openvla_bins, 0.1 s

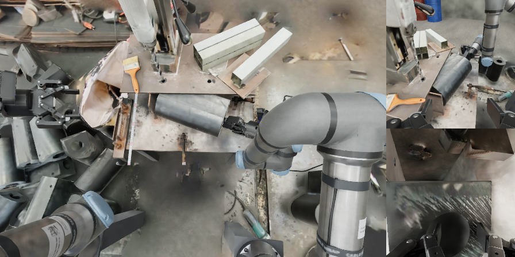R 134 -27 879, -83 -25 50, 37 42 83, 56. L -344 -74 596, 87 -4 50, 22 93 -30, 82. Camera 893, -5 -31 -95

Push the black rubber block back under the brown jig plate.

128 128 128 128 128 128 165 128 128 128 128 128 128 239
